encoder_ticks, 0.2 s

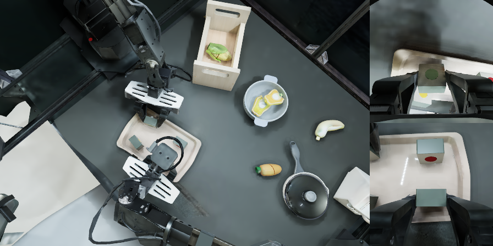R joints 26 53 -42 -33 86 110, -139 71 24, 54 12 -83, 20 -98 -2, 37. L joints 1 -4 54 -43 34 -83, -87 191 25, -39 -21 -90, 48 -88 1, 36. Camera -123 4 710, 15 17 -97, 73 -69 -1
2339,2656,1575,1677,3031,3300,37,2059,2008,2664,1559,2433,1102,36

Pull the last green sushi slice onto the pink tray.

2339,2656,1575,1677,3031,3300,51,2059,2008,2664,1559,2434,1102,52
